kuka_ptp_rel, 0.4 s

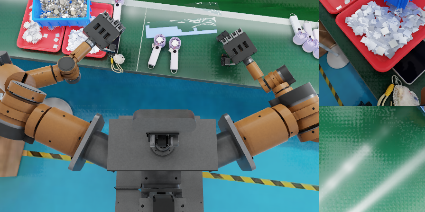R joints 94 -57 -95 -84 6 -12 13, 492 -357 17, 22 2 -98, -97 7 -22, 80, tips -96 -73 149, -125 -151 153, -101 -171 151, -37 -90 43, -19 -109 35. L joints -105 -43 -46 114 -138 32 -72, 495 240 116, 7 7 -99, 99 -8 7, 63, tips -95 71 152, -112 136 153, -88 155 151, -37 90 42, -19 109 35. Camera -154 20 1358, 23 -1 -97, 0 -100 1

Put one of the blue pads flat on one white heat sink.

R: PTP_REL {A1 -4.22, A2 -2.13, A3 2.10, A4 -3.28, A5 -0.01, A6 0.33, A7 -2.19}
L: GRIP(62.4)
